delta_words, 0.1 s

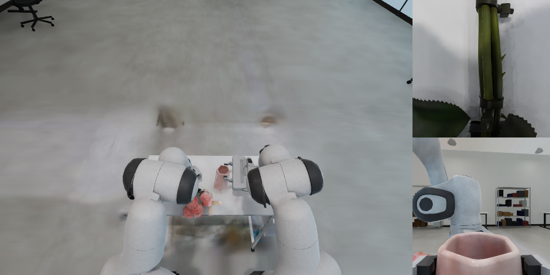R 124 953 563, -100 -1 8, 8 -1 100, 65. L -93 1108 540, 1 100 1, 80 -1 60, 9. Camera 1134, 2 77 64, 100 -2 0

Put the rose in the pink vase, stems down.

R right 0 tipaway 0 close 11 L left 1 up 46 near 5 tipnear 1 close 9
